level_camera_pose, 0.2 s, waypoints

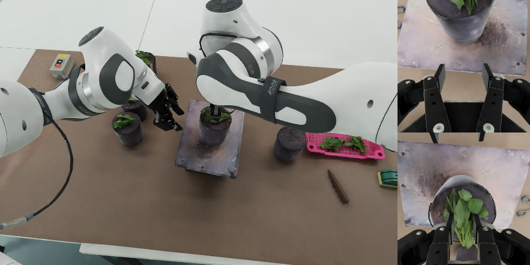R 45 654 493, 0 100 0, 10 0 99, 26. L -64 692 497, 50 87 -4, -8 0 -100, 55. Camera 864, -1 84 55, 100 1 0
R511663373500600500510500599026 L484673374550587496492500400055

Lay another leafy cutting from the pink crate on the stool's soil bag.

R511664372500600500508500600026 L484673374550587496492500400056
